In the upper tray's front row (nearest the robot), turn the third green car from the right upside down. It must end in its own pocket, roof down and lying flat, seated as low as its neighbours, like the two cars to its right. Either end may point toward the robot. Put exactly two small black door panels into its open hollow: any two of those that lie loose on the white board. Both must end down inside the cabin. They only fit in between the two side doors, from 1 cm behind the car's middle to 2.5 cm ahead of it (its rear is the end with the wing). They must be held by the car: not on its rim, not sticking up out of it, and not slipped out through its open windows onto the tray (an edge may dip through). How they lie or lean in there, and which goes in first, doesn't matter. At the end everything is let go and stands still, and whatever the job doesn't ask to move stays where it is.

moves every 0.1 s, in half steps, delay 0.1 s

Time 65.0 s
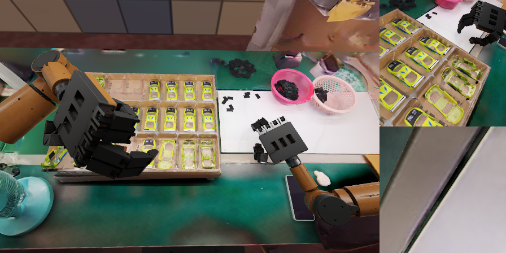C565 R581686317507597525481526405063e667626252 L465603277549587502585453476067e371599280

R500502474
R499502478
R499498492
R500494504
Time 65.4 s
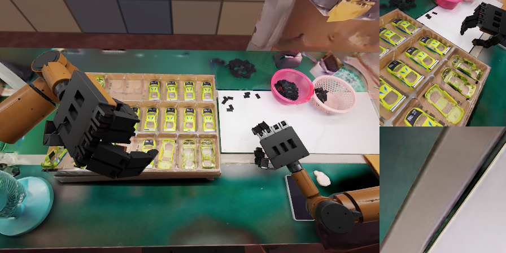C565 R581686313507597525481526405063e667627250 L465603277549587502585453476067e371599280

R500486506500498500495e510498493
R500482502500498500495e513500489
R498490496506490500491
R495494492512480499492
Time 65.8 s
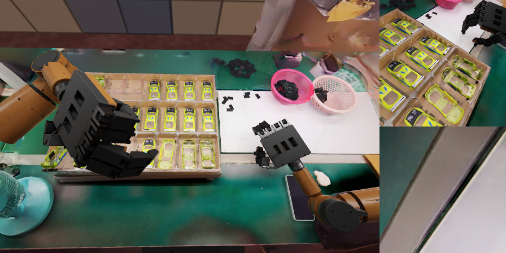C565 R580683314506596526483527405054e669627249 L465603277549587502585453476067e371599280

R498500494508486499500
R500502494502494498493
R499502492502496498492
R497502490502496500500
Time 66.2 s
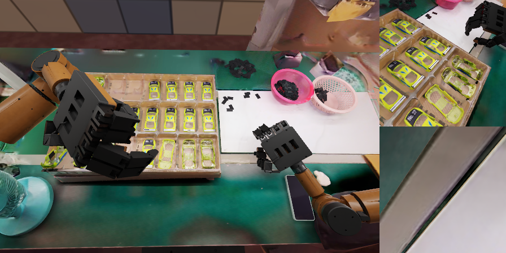C565 R580683312504595531492531405041e672625249 L465603277549587502585453476067e371599280

R499502490502496500500e507506482
R499500492e507506482
R498502494502498500500
R498500494
